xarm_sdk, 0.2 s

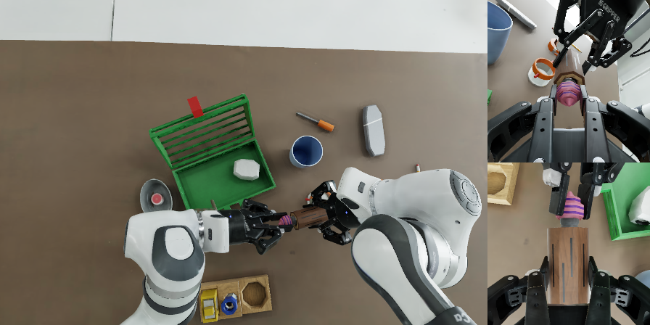R 443 -177 123, -12 45 -89, 96 26 0, 45. L 427 -111 136, 8 -91 -40, -77 -31 56, 30. Camera 449 0 875, 16 -2 -99, 2 -100 2
right.set_servo_cartesian([443.0, -177.4, 122.7, 180.0, -27.5, 105.3])
right.set_gripper_position(440)
left.set_servo_cartesian([427.2, -111.3, 135.8, 125.5, -46.5, -22.6])
left.set_gripper_position(295)

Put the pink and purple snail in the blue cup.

right.set_servo_cartesian([447.5, -184.0, 121.6, 179.7, -27.0, 104.9])
right.set_gripper_position(47)
left.set_servo_cartesian([425.3, -89.8, 140.8, 126.4, -46.5, -22.7])
left.set_gripper_position(0)
